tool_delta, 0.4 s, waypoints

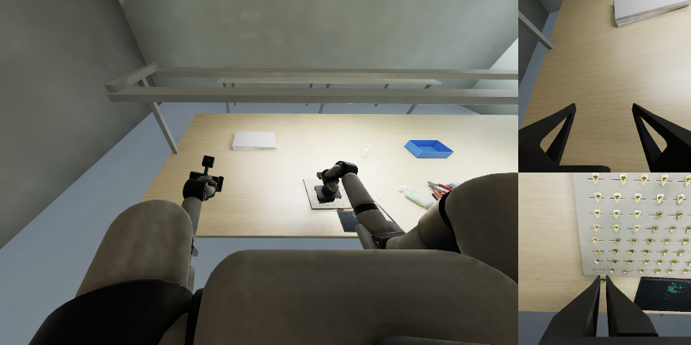R 305 628 418, 0 100 9, 100 0 3, 8. L -228 536 470, -12 66 74, 97 22 -3, 89. Base. Camera 679, 0 72 70, 100 -1 0

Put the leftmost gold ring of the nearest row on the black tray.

R440613498500499500498 L500500500500500500499 B500500500
